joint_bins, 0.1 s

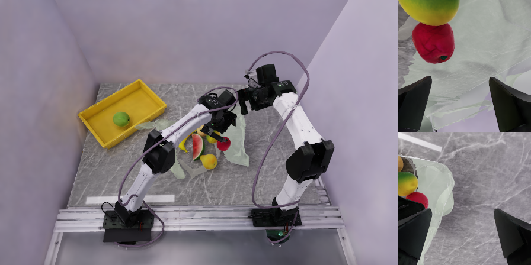R joints 12 105 105 -58 -2 -8, 422 -211 218, 51 14 -85, 34 -94 5, 86. L joints -46 135 133 -68 4 -102, 347 -112 137, 19 -29 -94, 79 -52 32, 83. Camera -145 56 970, 51 -4 -86, -2 -100 4

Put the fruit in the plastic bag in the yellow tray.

128 128 128 128 128 128 255 128 129 121 138 128 127 246
